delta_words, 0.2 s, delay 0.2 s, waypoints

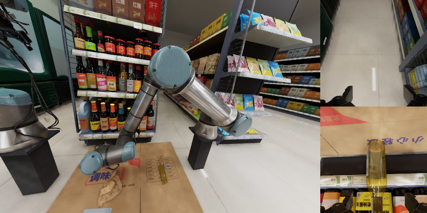R -255 466 527, -10 43 90, -99 0 -11, 87. L -896 -76 657, -10 88 47, 98 0 21, 88. Camera 641, 3 31 95, 99 -10 0

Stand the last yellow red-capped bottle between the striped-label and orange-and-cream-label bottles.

R right 1 down 8 away 3 tipaway 0 open 1
